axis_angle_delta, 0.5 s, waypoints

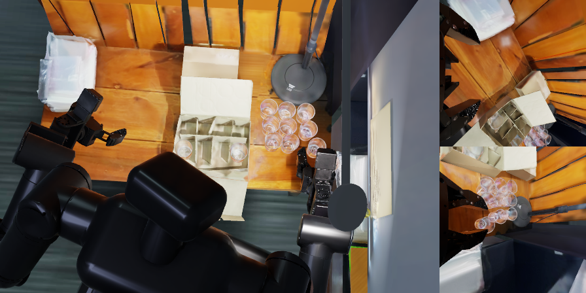R 408 -226 113, 69 22 -69, 29 -96 -1, 19. L 271 327 161, 55 -16 -82, -28 -96 0, 82. Camera 14 -108 1620, 20 8 -98, 39 -92 0

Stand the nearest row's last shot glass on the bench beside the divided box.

right position: -0.2 -5.1 0.3; rotation: -0.61 0.28 -0.74 1.2; gripper: 1.8
